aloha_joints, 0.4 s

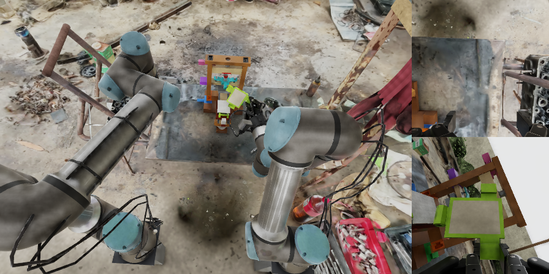R joints 88 -61 138 -251 -77 -250, 571 -128 231, 98 20 -9, 16 -34 93, 28. L joints 67 -100 105 -106 -86 -24, 488 270 303, 20 0 -98, -3 100 -1, 82. Camera -135 47 1015, 54 1 -84, 6 -100 2
[1.178, -1.741, 1.838, -1.855, -1.498, -0.411, 0.94, 1.536, -1.073, 2.402, -4.374, -1.341, -4.356, 0.32]

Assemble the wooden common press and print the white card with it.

[1.178, -1.741, 1.838, -1.855, -1.498, -0.411, 0.94, 1.460, -0.992, 2.369, -4.509, -0.955, -4.720, 0.00]
